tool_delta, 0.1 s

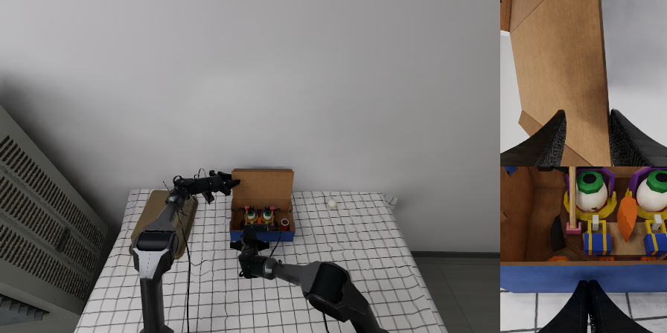R 1 873 433, 0 70 72, 100 1 -1, 0. L -63 732 619, 79 35 50, -56 9 82, 32. Camera 936, 0 73 69, 100 0 0

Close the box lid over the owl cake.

L503472487507501523501
